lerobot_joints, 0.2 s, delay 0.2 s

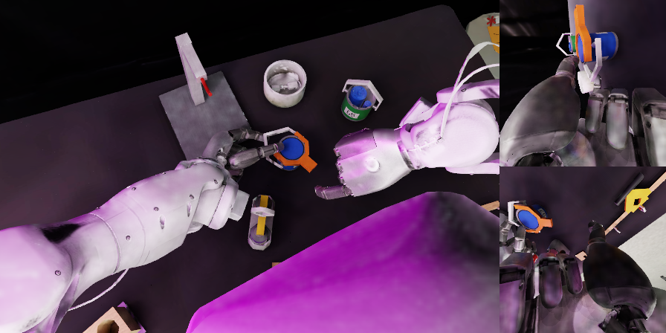R joints 121 -55 -53 119 -137 -11 16, 336 -140 130, 25 -4 -97, -18 -98 0, 82, tips -54 -53 195, -52 -153 200, -24 -81 96, -2 -80 90, 17 -88 80. L joints 88 -24 -40 84 4 -27 2, 461 -45 56, -5 -93 -35, 66 24 -71, 48, tips -47 69 189, -46 132 194, -24 86 93, -4 87 86, 15 92 76. Camera 187 88 795, 31 -10 -94, -31 -95 0
{"right_j1.pos": 120.7, "right_j2.pos": -55.4, "right_j3.pos": -52.7, "right_j4.pos": 119.1, "right_j5.pos": -136.5, "right_j6.pos": -10.8, "right_j7.pos": 15.7, "right_grip.pos": 87, "right_thumb_x.pos": -53.5, "right_thumb_y.pos": -53.3, "right_thumb_z.pos": 195.4, "right_index_x.pos": -51.8, "right_index_y.pos": -153.4, "right_index_z.pos": 199.5, "right_middle_x.pos": -23.5, "right_middle_y.pos": -80.7, "right_middle_z.pos": 96.0, "right_ring_x.pos": -1.9, "right_ring_y.pos": -80.4, "right_ring_z.pos": 89.5, "right_little_x.pos": 16.9, "right_little_y.pos": -87.8, "right_little_z.pos": 80.3, "left_j1.pos": 88.3, "left_j2.pos": -24.1, "left_j3.pos": -40.0, "left_j4.pos": 83.7, "left_j5.pos": 3.9, "left_j6.pos": -27.4, "left_j7.pos": 2.1, "left_grip.pos": 51, "left_thumb_x.pos": -46.7, "left_thumb_y.pos": 69.0, "left_thumb_z.pos": 188.5, "left_index_x.pos": -45.7, "left_index_y.pos": 131.6, "left_index_z.pos": 194.5, "left_middle_x.pos": -24.2, "left_middle_y.pos": 86.4, "left_middle_z.pos": 93.0, "left_ring_x.pos": -4.4, "left_ring_y.pos": 86.5, "left_ring_z.pos": 86.1, "left_little_x.pos": 14.6, "left_little_y.pos": 91.9, "left_little_z.pos": 75.9}

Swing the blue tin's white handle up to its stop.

{"right_j1.pos": 120.7, "right_j2.pos": -55.3, "right_j3.pos": -52.8, "right_j4.pos": 119.1, "right_j5.pos": -136.5, "right_j6.pos": -10.8, "right_j7.pos": 15.7, "right_grip.pos": 90, "right_thumb_x.pos": -53.4, "right_thumb_y.pos": -53.7, "right_thumb_z.pos": 195.4, "right_index_x.pos": -51.5, "right_index_y.pos": -152.8, "right_index_z.pos": 199.7, "right_middle_x.pos": -23.6, "right_middle_y.pos": -80.7, "right_middle_z.pos": 96.0, "right_ring_x.pos": -1.9, "right_ring_y.pos": -80.4, "right_ring_z.pos": 89.5, "right_little_x.pos": 16.9, "right_little_y.pos": -87.8, "right_little_z.pos": 80.3, "left_j1.pos": 93.4, "left_j2.pos": -26.5, "left_j3.pos": -39.5, "left_j4.pos": 90.4, "left_j5.pos": 4.3, "left_j6.pos": -29.8, "left_j7.pos": -0.7, "left_grip.pos": 53, "left_thumb_x.pos": -46.4, "left_thumb_y.pos": 69.6, "left_thumb_z.pos": 188.5, "left_index_x.pos": -45.7, "left_index_y.pos": 131.5, "left_index_z.pos": 194.4, "left_middle_x.pos": -24.2, "left_middle_y.pos": 86.4, "left_middle_z.pos": 93.0, "left_ring_x.pos": -4.4, "left_ring_y.pos": 86.5, "left_ring_z.pos": 86.1, "left_little_x.pos": 14.6, "left_little_y.pos": 91.9, "left_little_z.pos": 75.9}
